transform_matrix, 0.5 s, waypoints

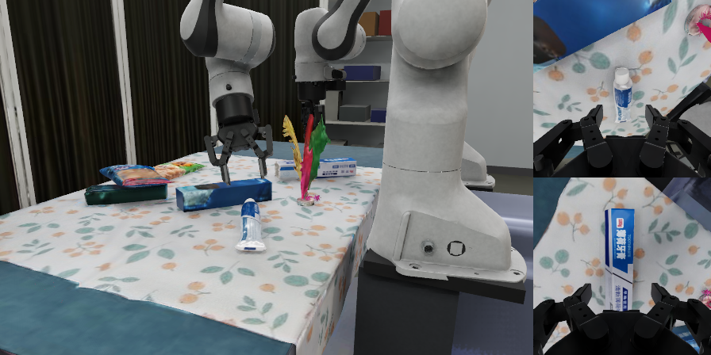R 305 -156 110, -3 -1 -100, -58 81 1, 85. L 323 210 92, -34 35 -87, -89 -43 17, 60. Camera -31 873 282, 41 -88 -25, -91 -42 -1
right matrix: -0.813 -0.581 -0.035 0.305 -0.581 0.814 -0.007 -0.156 0.032 0.014 -0.999 0.110; gripper: 0.085
left matrix: 0.313 -0.888 -0.338 0.323 -0.833 -0.428 0.352 0.210 -0.457 0.172 -0.873 0.092; gripper: 0.060

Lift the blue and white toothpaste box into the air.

right matrix: -0.824 -0.564 -0.047 0.301 -0.564 0.826 -0.026 -0.163 0.054 0.006 -0.999 0.105
left matrix: 0.309 -0.890 -0.334 0.324 -0.836 -0.422 0.350 0.210 -0.453 0.171 -0.875 0.092
